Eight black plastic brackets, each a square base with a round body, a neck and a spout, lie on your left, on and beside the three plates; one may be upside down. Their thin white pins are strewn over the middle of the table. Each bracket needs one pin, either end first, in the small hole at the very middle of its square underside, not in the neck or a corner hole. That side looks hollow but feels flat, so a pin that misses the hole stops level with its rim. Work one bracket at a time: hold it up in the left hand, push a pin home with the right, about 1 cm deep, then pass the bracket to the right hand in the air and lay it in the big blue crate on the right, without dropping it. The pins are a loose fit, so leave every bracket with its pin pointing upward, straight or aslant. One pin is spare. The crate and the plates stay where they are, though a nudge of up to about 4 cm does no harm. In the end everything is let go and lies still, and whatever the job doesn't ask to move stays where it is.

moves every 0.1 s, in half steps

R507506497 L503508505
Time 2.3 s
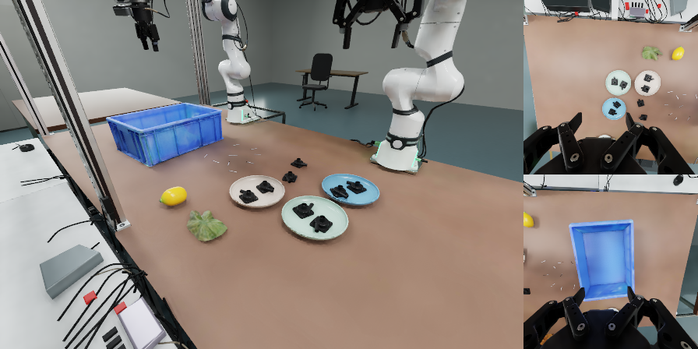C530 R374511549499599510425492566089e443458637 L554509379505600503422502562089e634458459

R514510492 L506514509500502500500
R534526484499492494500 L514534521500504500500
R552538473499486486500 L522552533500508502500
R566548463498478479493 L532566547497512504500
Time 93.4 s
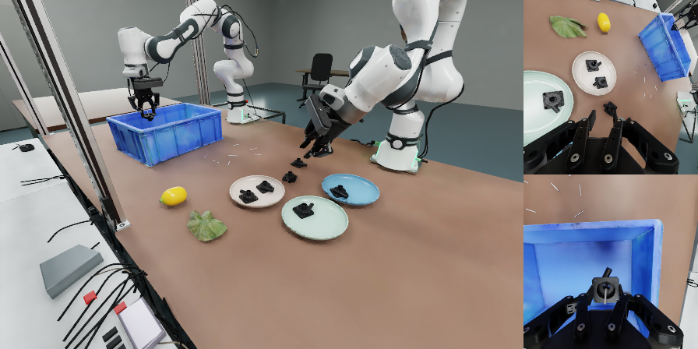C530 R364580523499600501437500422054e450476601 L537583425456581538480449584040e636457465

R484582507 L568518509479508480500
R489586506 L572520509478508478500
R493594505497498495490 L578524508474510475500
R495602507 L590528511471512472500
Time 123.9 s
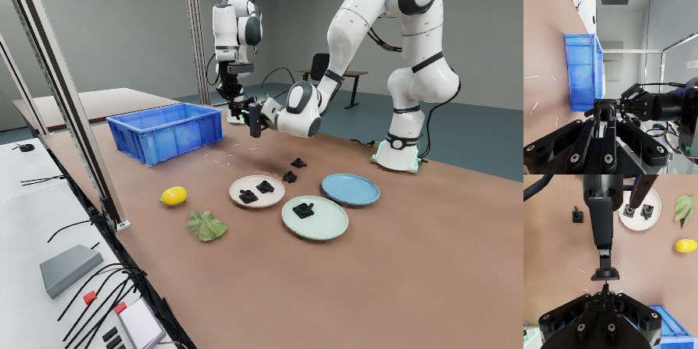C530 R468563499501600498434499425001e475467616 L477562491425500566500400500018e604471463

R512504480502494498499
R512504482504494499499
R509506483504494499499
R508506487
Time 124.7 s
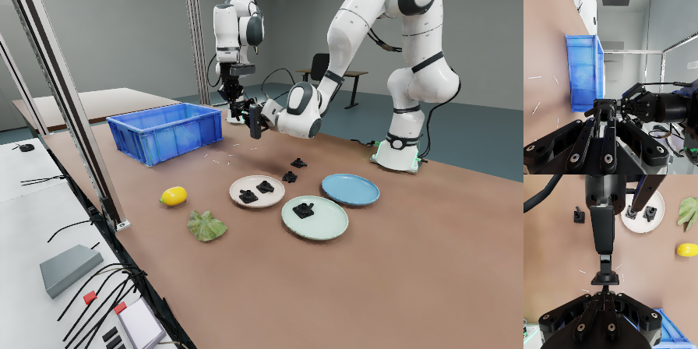C530 R469563496501600500437501423001e477470613 L477563490424500566500400500018e604472462

L499494508
L499494508
L499494508
L499494508
L499494508
L501496508
L501496508
L501496508
L501496508
R504500501498500500540 L501496508
R504500501498500500540 L502496509
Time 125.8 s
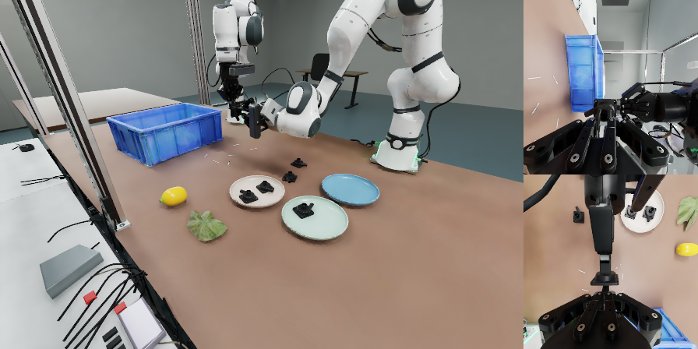C530 R469563496501600500436501423008e477470613 L476562491425500566500400500018e604472463

R504500501498500500540 L503498507
R501500504500500500540 L505502495
R504500503498500500540 L505504485
R506500503500500500540 L503504484
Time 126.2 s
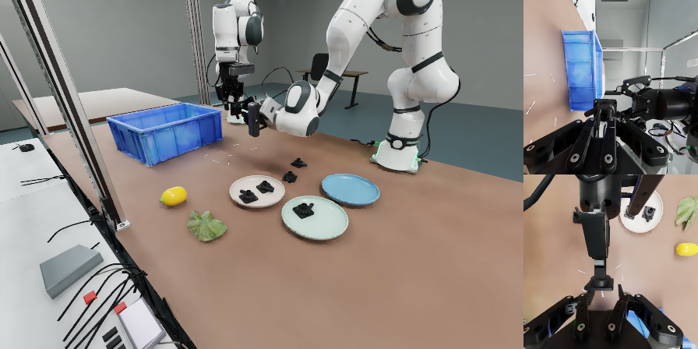C530 R469563496501600500436500423054e477470613 L476562493426499567500400500018e603472463

R506500503500500500529 L503504484
R503500505500500500516 L505504485
R499500504 L504502489
R495500505 L505502493
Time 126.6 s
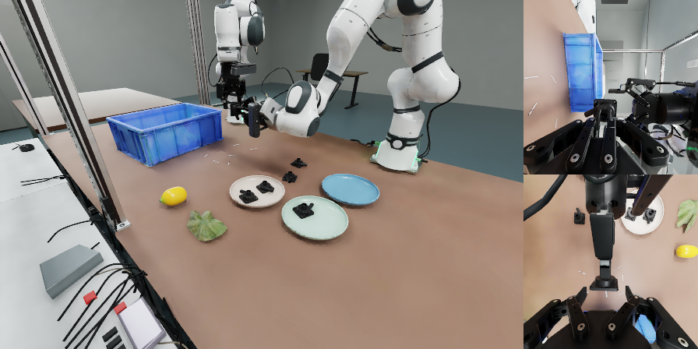C530 R470563496501600499437500422082e478470613 L476562491425500566500400500018e604472463

R493500505 L504502499
R493500505 L506502501
R493500503 L506502503
R494500501 L504500503
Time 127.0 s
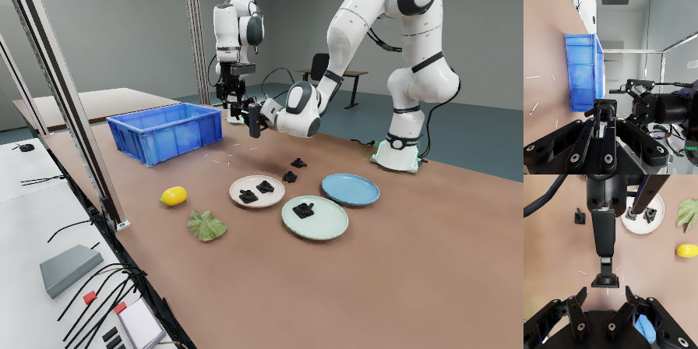C530 R470563497502600500437501423082e477469614 L476562491425500566500400500018e604472463

R494500499
R496500499
R496496497495502495500 L502494500502502502490
R497492495490500490500 L502490498503500505490
R499486494482500478500 L501484494508500510490
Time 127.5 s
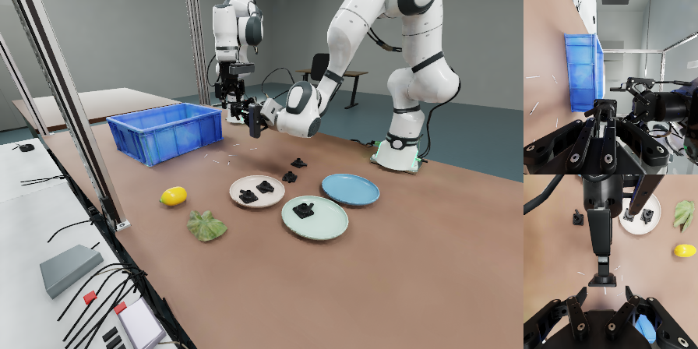C530 R469563495503600496436499423082e476468615 L476562491425499566500400499018e604472463

R503480494476498467500 L501478492512500514490
R507474497471496460500 L502474488515500517490
R506470499469494458500 L499476484515500519490
R510468500468494455500 L495480483515498519490
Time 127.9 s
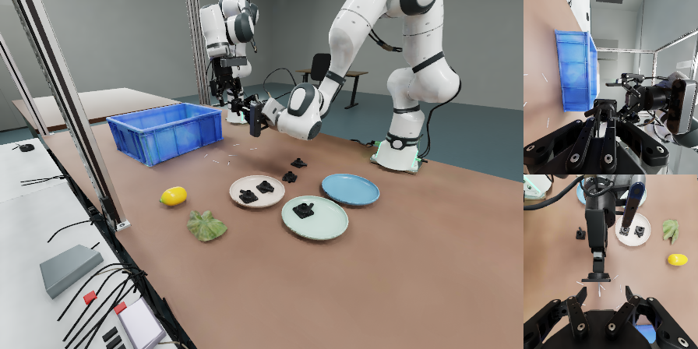C530 R468560493520596482435499424082e470464620 L478557490426491567506400493018e604472461

R513466498465494457500 L493484484515498519490
R513466496465494457500 L491488484514496521490
R513466494465494459500 L489488484514496521490
R514466492465494459500 L485488483514494523490
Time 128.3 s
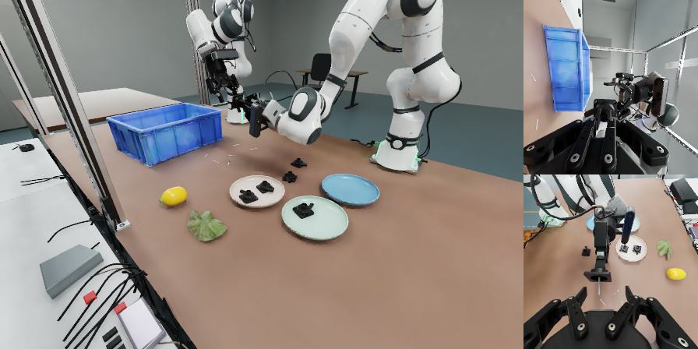C530 R469555492540585467435501424082e464461625 L479554489428482567512402487018e603473459

R512466488465496461500 L483486481516494523490
R511466486464496463500 L479486480516494523490
R511464484464496463500 L477484480516492523490
R512462482464496463500 L473484479516492523490
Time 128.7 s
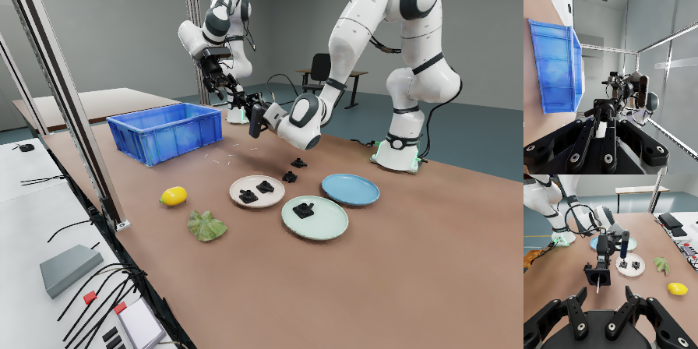C530 R470551490556569454435501424082e460460627 L480550487430473566519404480018e601475457

R513462482464496463500 L473484479516492523490
R513462484466496465500 L473486479514492523490
R511464486469496470500 L473490479512492521490
R511470486474496477500 L473494479511492518490
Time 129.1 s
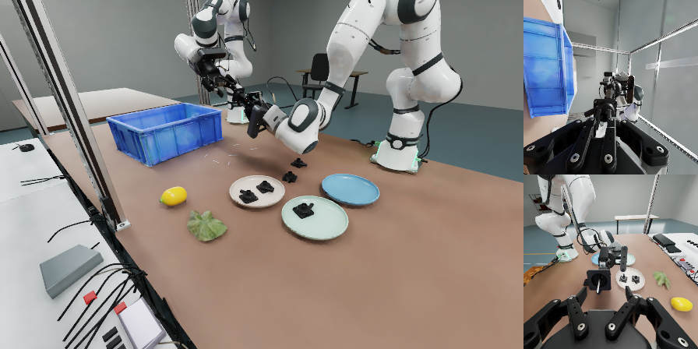C530 R471547489566551445435501424082e459460627 L480547486432464564525407474018e599477455

R509474485477494481500 L473496481509492516490
R511482486484496487500 L473498483508492514490
R509488483487496494500 L474502485506490511490
R512496480491496496500 L476504485504490511490
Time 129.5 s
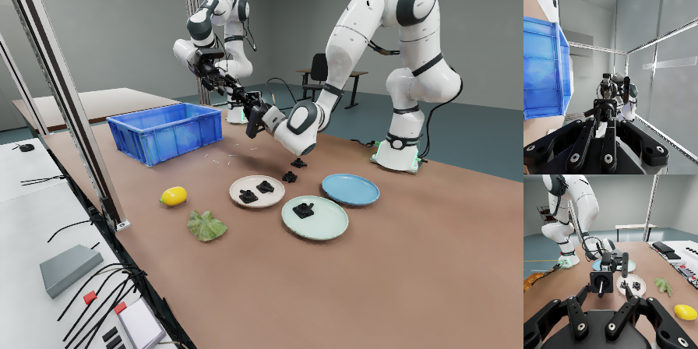C530 R472545489569544442435501424082e458460627 L480546486433461563527408472018e598479454

R515500476492496499500 L476504485504492511490
R517504475492496499500 L478504486504492509490
R516506470492496501500 L480508488503494507490
R514508470492496501500 L485508491503496505490
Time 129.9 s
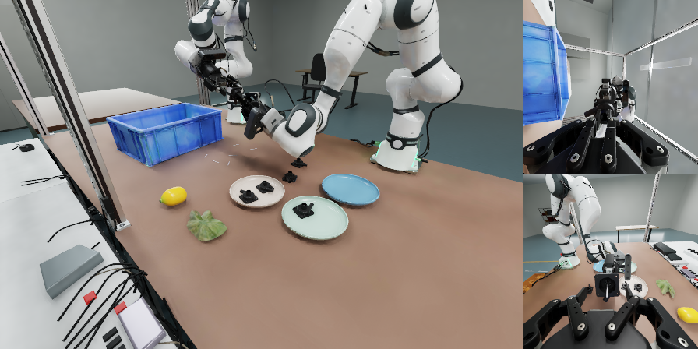C530 R474546489570543443436502423082e459460627 L478547484432458561530409472018e597480453

R512506468492498501500 L493504497
R508502469492498501500
R504500468492498501500
R502498470494498501500 L502494500
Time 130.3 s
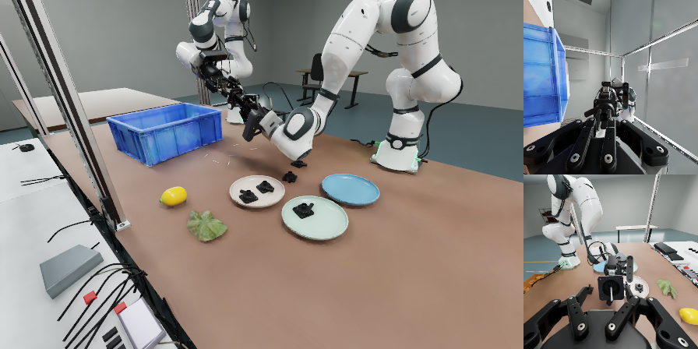C530 R475547488570543443436502423082e459460626 L477548484432457560532410471018e595482453

R499496471494498501500 L504496501
R499496471494498501500 L504496501
R499496471494498501500 L504496501
R500498476494498501460 L504496501
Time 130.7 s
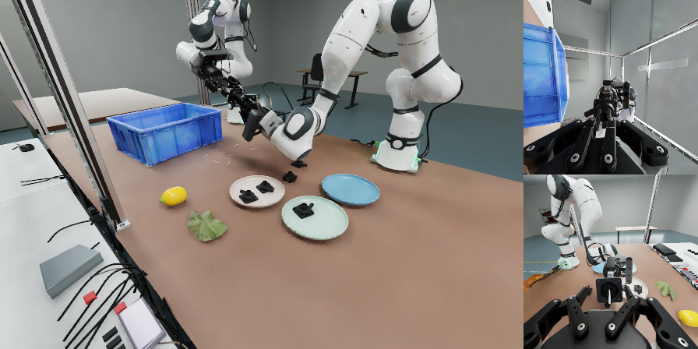C530 R475546486570542442436501423082e460461625 L476547484432457560532410471018e595482452

R499502482496498501460 L504496501
R500504490498498502460 L504496501
R498502498498498502460 L504498501
R500498502498500500460 L506498503
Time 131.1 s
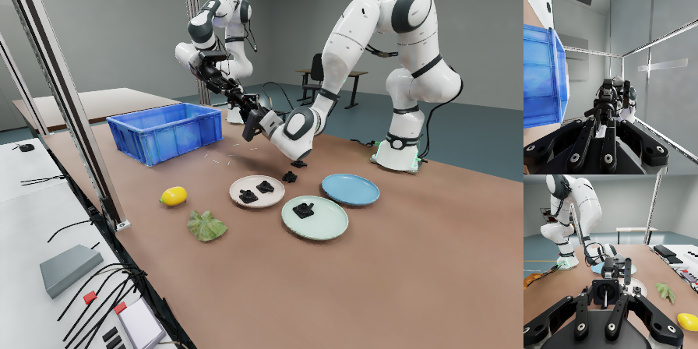C530 R475547484570542442437499423054e461462622 L476547483432457559532410471018e595482452

R499498504500500500460 L505498507
R499498504500500500460 L505498507
R499500504 L505498507
R499500504 L505498507
R499500504 L503498507
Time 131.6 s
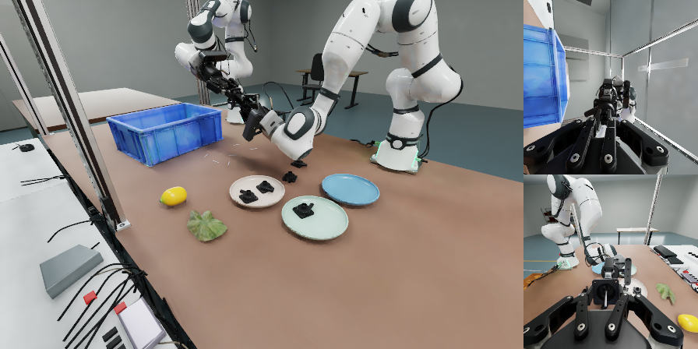C530 R476547484570541442437499422054e461462622 L477547483432457560532410471018e596482452

R497500504 L503500507
R497500504 L501500506
R495500503 L501500506
R495500503 L501500506
R495500503 L501500506
R495500503 L501500506
R495500503 L499500506
R495500503 L499500504
R495500503 L499500504
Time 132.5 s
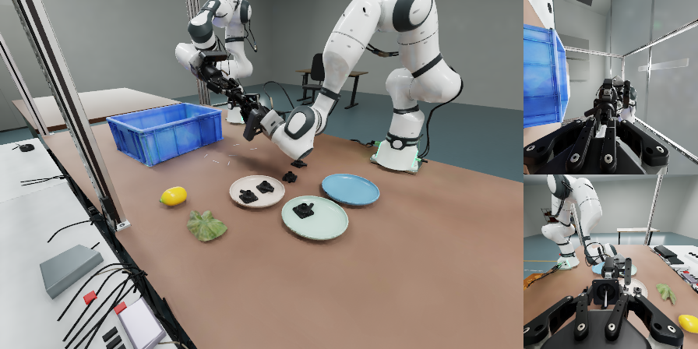C530 R476547484571541443437499422054e461462622 L477547483432457560532410472018e596481453

R495500503 L499500504500500500522
R495500503 L499500504500500500522
R495500503 L499500504500500500522
R497500504 L500500502500500500514
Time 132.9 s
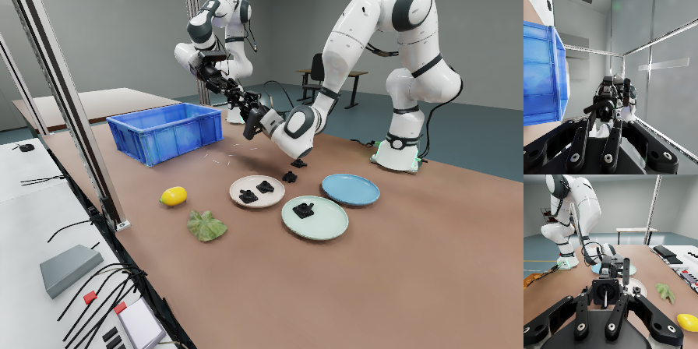C530 R475547484570541442437499423054e461462622 L477547485432457560531409471039e596481453

R501500504 L498502491
R506500503 L496502487
R506500503 L496504487
R506500503 L496504487
R506500503 L496504487
R505498505 L496502487
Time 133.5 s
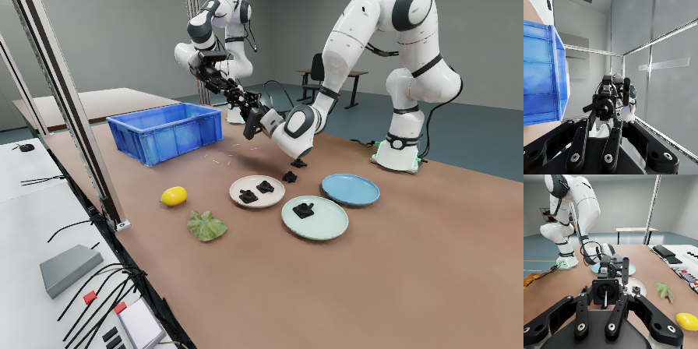C530 R475547484570542442437499423054e461462622 L477547485432458560531409471040e596481453

R505498505 L496502489
R503498505 L498502491
R499496504 L497502495
R489496506 L503506493
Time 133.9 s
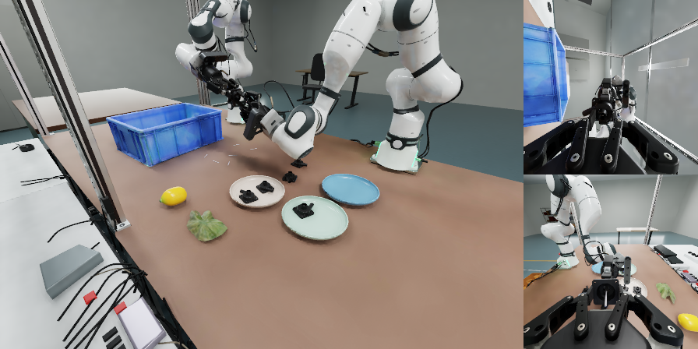C530 R476547484570542442437499423054e461462623 L477547484432458560531409471040e596481453

R480498510 L510510490
R455502524503504507490 L527522473
R432506538506508513490 L544532459
R416506549508510522490 L551536457498502489500
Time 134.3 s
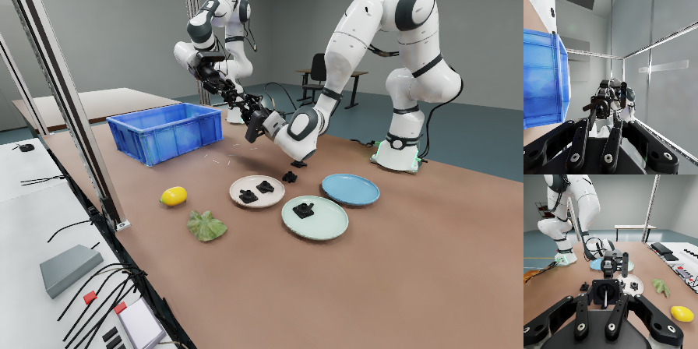C530 R470549487566546441435497424054e459461625 L479549479430459558531409472040e597481452

R412502555512512525490 L554536461497502481500
R414498557514514523490 L551530469497504473500
R418498556514512523490 L549522477494504468500
R418502556514512523490 L548516481492504466500
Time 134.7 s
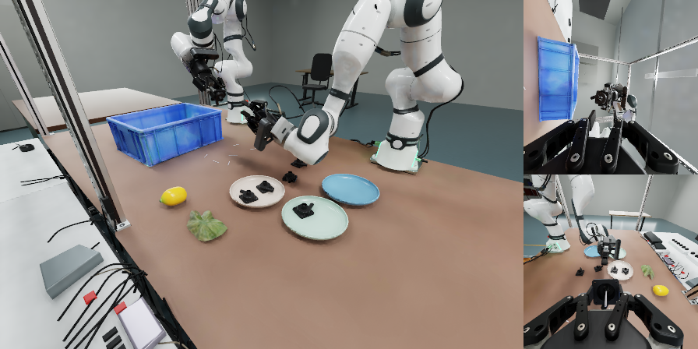C530 R456549495555559440431491428054e454458634 L483555471425467557520406472040e600478451

R418506556514512525490 L548514481490502464500
R439504542511510518490 L543510488493504472500
R439504542511508516490 L543512488493502474500
R433506544513506519490 L543516486493502472500
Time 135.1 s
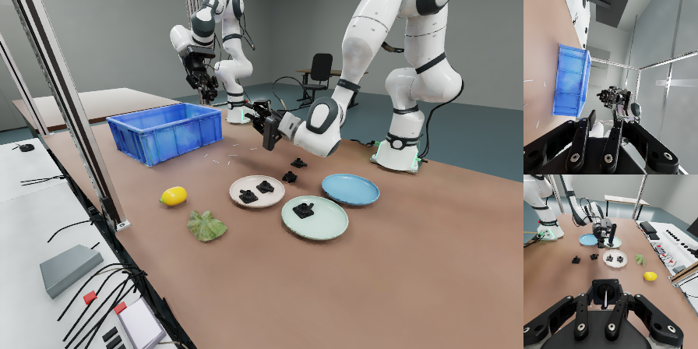C530 R446550501544568441430486430054e450456641 L487556467420480556506403475040e607472453

R418508548516508521490 L544524480494502468500
R434504539513506517490 L539516485495502475500
R431504540514506515490 L542514483495502475500
R427506543515504517490 L542516481493502472500
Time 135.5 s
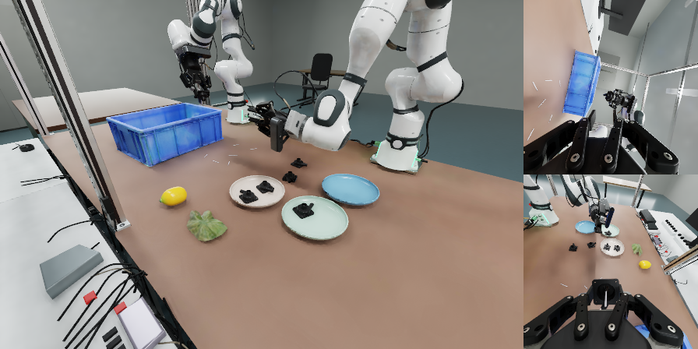C530 R436552507536576445430483430054e447456646 L490559462416492554493403476040e612468455

R416508549518506522490 L543520477493500470500
R433506540514506515490 L537514485494502477500
R433506540515504515490 L540512483492500476500
R430508546519502516490 L540516481493500472500
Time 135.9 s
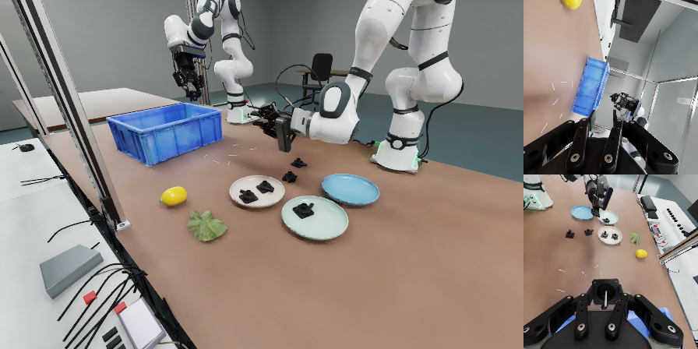C530 R425552513527582450432479430054e446456649 L493562458415504552481404477040e616465457

R419510552523502519490 L543520476492500468500
R437508543520502512490 L537514485494502477500
R435506545522502510490 L538512483494500477500
R428506548526500511490 L538518481493500474500
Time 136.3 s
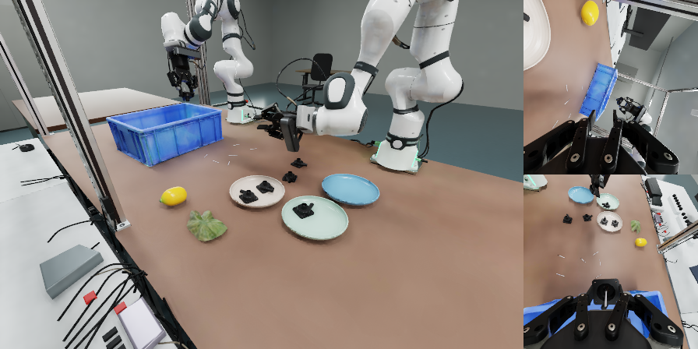C530 R415554519519588457434479428054e445456651 L496565453414516549470407478040e621463460

R417508554530500514490 L541522475492498468500
R429504542526502511490 L534514482494500477500
R423508543528504511490 L536512480494500477500
R417512543532504512490 L539516479493500474500
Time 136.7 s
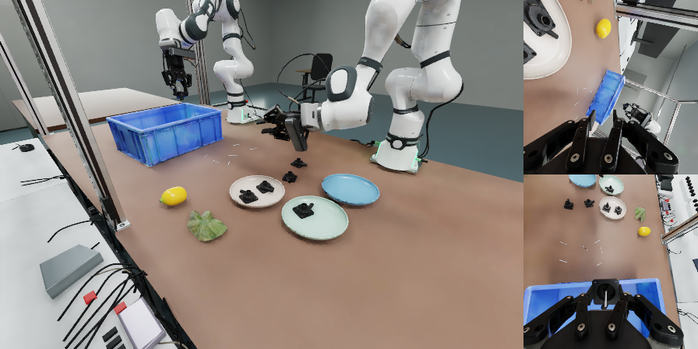C530 R408554525515592464437481425054e445456652 L499567448415527546460411479040e624461461

R403516549538502515490 L542522473492500468500
R415516539532504512490 L534516482492500476500
R409518540536504513490 L532514480492500476500
R404518543538504513490 L533518478493498474500
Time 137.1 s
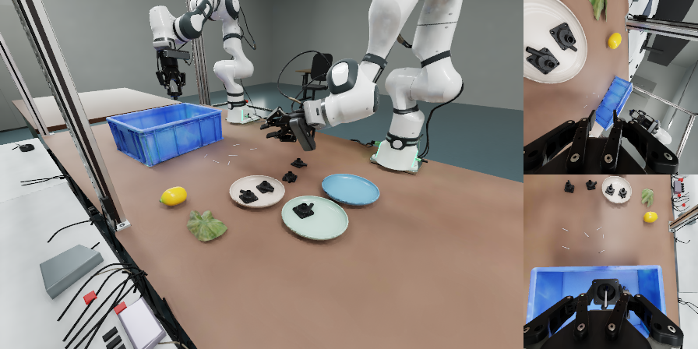C530 R397555532510597476439487422054e445456648 L503570442418541541448417479040e627460463

R395520550544504516490 L538524472492498468500
R411516538536506513490 L530514481494500477500
R411518538532506512490 L528512481492500476500
R406520544528504511490 L529516477493500474500
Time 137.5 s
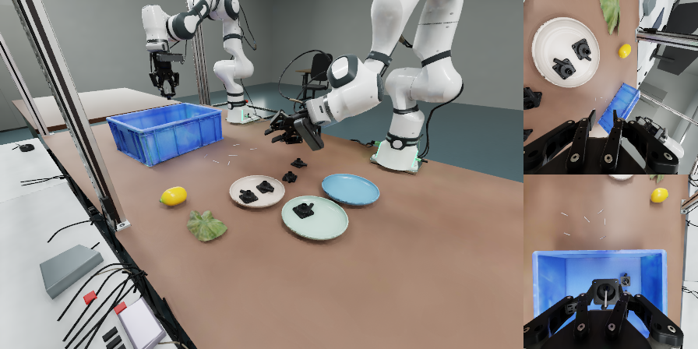C530 R389556536505599487439493421054e446456643 L507573438422550538440423479040e628459464

R396522554529502509490 L532522469492498468500
R414518547525502507490 L522514478492500476500
R414524547521502506490 L519512475492498476500
R414532547517502505490 L519514473492498476500
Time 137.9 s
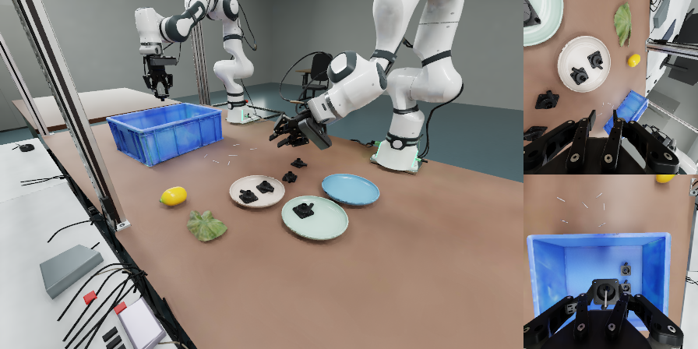C530 R377559542502600494439497421054e446457638 L511576432429563533430432478040e629459464

R407542552514502503490 L522518468491496470500
R421536542512502502490 L517514477492500478500
R424546535508502501490 L515514474492498476500
R430558528506502501490 L518516471493498474500
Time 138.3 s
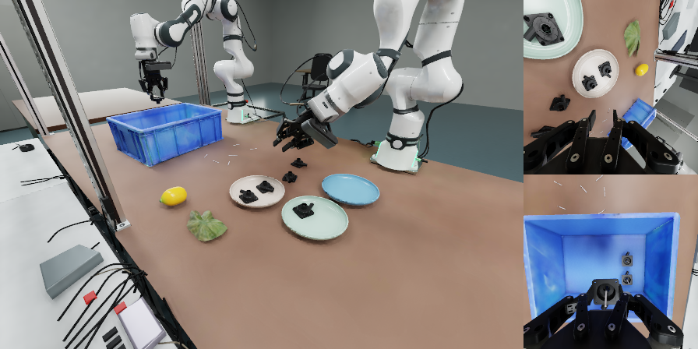C530 R368564549501600497439498421054e445459634 L515579427437572529423441476040e630459464

R427572529506502501490 L521520465491496470500
R438566525508504501490 L513514474494498477500
R445576524508504499490 L513516472492498476500
R453586522506504499490 L516522470493498474500
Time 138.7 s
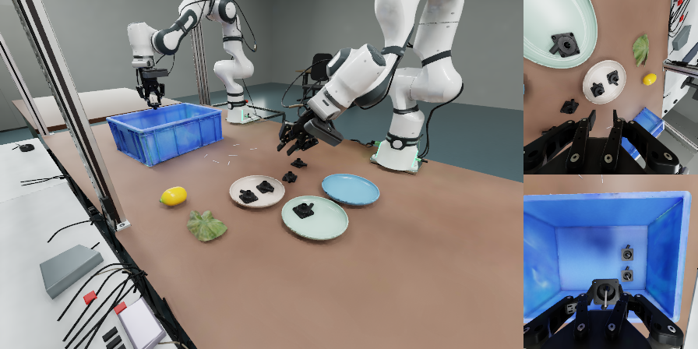C530 R361573552501600498439499421054e444461628 L518581422445580524417451474040e630459464

R454596520 L519526465491496470500
R460582519 L513522472492498476500
R466588516506502501490 L512526470493498474500
R473592511 L512532466491496472500
